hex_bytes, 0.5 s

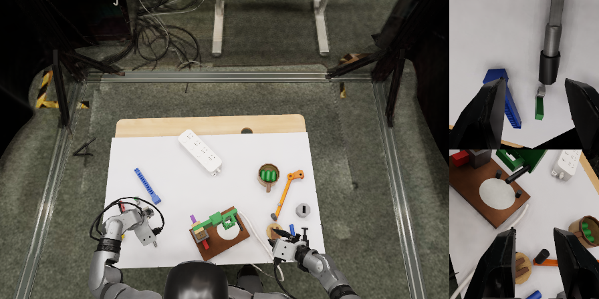R 144 1010 129, -64 57 52, 35 -39 85, 31. L -287 1111 209, -1 97 24, -88 11 -46, 49. Camera 1196, -1 92 38, 100 1 0

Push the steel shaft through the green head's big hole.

7E78A57128E99E8AA79B97BD86F91870B80C842674
